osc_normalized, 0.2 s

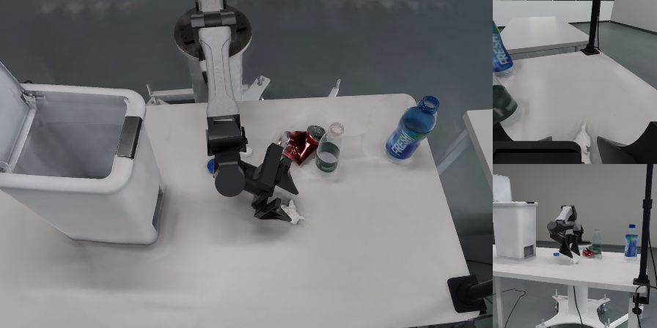R 624 -7 41, 55 76 -35, 81 -59 0, 66. Camera 902 -218 870, -44 16 -88, 33 94 1

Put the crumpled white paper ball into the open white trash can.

[0.000, -0.004, 0.002, 0.006, -0.008, -0.001, -0.63]
